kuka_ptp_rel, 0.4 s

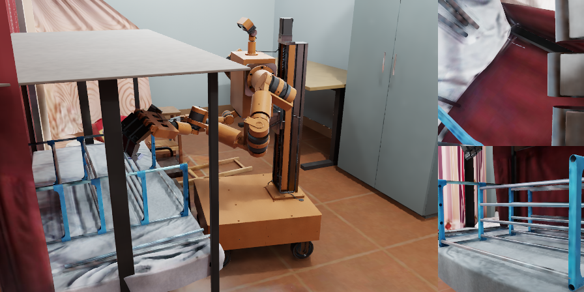R joints 54 -69 -85 -94 19 -27 90, 321 -323 216, -5 99 12, -59 -12 80, 114, tips -130 -31 146, -226 -161 109, -204 -194 105, -174 -219 94. L joints -121 -34 -57 114 45 -82 73, 665 601 438, 56 -27 -78, 16 96 -22, 35, tips -135 61 127, -130 103 125, -106 129 125, -82 154 114. Torso joints 358. Base. Camera 591 2127 964, -17 -92 -34, -98 18 0

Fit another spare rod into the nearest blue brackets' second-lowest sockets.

R: GRIP(113.6)
L: PTP_REL {A1 0.05, A2 -1.03, A3 5.50, A4 -11.16, A5 13.02, A6 7.39, A7 -16.31}
L: GRIP(34.2)
